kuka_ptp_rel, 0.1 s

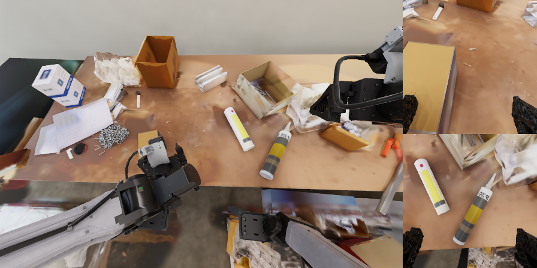R joints -14 77 98 -85 -6 -11, 273 -277 307, 45 1 -90, -2 -100 -2, 94. L joints -57 59 25 -35 -58 -69, 217 157 109, 81 29 -50, 36 -93 4, 94. Camera 82 0 551, 42 6 -90, 8 -100 -3

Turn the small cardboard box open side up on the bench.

L: PTP_REL {A1 2.35, A2 -3.11, A3 -0.47, A4 -0.65, A5 1.99, A6 3.17}
